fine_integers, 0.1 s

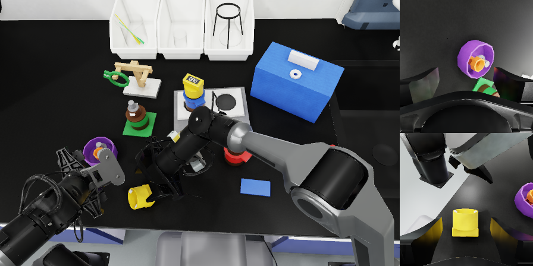R 189 167 86, -38 67 -64, 87 49 0, 73. L 205 306 98, 56 22 -80, 69 42 60, 78. Camera -9 4 697, 48 6 -87, 4 -100 -4
18862,16673,8609,-11796,-20080,-5484,7252,20470,30552,9799,13418,22928,7027,7785

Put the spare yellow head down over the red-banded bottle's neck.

17754,17867,7659,-11401,-20139,-5509,7309,20455,30539,9792,13421,22931,7022,7906
